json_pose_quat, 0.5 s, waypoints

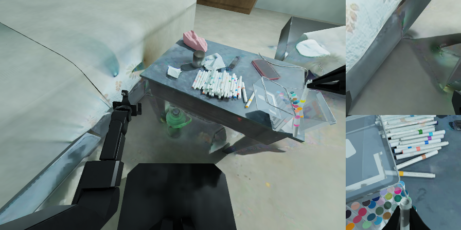R 479 -421 161, 41 59 -69, 83 -56 2, 8. L 598 273 -120, 82 10 -56, 3 -99 -14, 99. Base. Camera 218 24 412, 50 0 -87, 0 -100 0
{"right": {"position": [0.479, -0.421, 0.161], "rotation": [0.176, -0.811, -0.434, -0.350], "gripper": 0.008}, "left": {"position": [0.598, 0.273, -0.120], "rotation": [0.067, -0.883, 0.021, -0.463], "gripper": 0.099}, "base": [0.000, 0.000, 0.000]}

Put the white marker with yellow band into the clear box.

{"right": {"position": [0.476, -0.425, 0.147], "rotation": [0.177, -0.811, -0.434, -0.349], "gripper": 0.000}, "left": {"position": [0.598, 0.273, -0.119]}}
